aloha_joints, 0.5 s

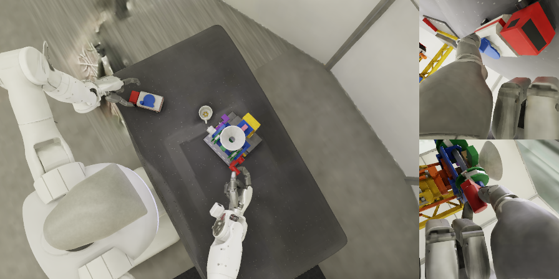R joints 79 -59 -14 100 13 0 17, 491 -85 261, 14 92 36, -70 -17 69, 15, tips -45 -86 192, -43 -107 192, -23 -77 97, -4 -81 91, 15 -88 82. L joints 152 -61 -135 116 -19 -54 31, 284 430 83, 39 -41 -83, 72 70 -1, 85, tips -56 51 200, -56 151 198, -21 75 100, -1 76 94, 18 83 84. Camera 385 -87 1322, 8 14 -99, 87 -50 0
[2.653, -1.063, -2.355, 2.022, -0.336, -0.943, 0.548, 0.86, -0.056, 0.051, 0.200, -0.056, 0.151, 0.198, -0.021, 0.075, 0.100, -0.001, 0.076, 0.094, 0.018, 0.083, 0.084, 1.387, -1.025, -0.241, 1.748, 0.228, -0.001, 0.293, 0.16, -0.045, -0.086, 0.192, -0.043, -0.107, 0.192, -0.023, -0.077, 0.097, -0.004, -0.081, 0.091, 0.015, -0.088, 0.082]

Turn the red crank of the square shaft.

[2.531, -1.143, -2.211, 1.981, -0.403, -0.980, 0.468, 0.89, -0.056, 0.051, 0.200, -0.056, 0.151, 0.198, -0.021, 0.075, 0.100, -0.001, 0.076, 0.094, 0.018, 0.083, 0.084, 1.388, -1.026, -0.241, 1.750, 0.229, -0.003, 0.290, 0.38, -0.049, -0.076, 0.196, -0.045, -0.115, 0.195, -0.023, -0.077, 0.097, -0.004, -0.081, 0.091, 0.015, -0.088, 0.082]
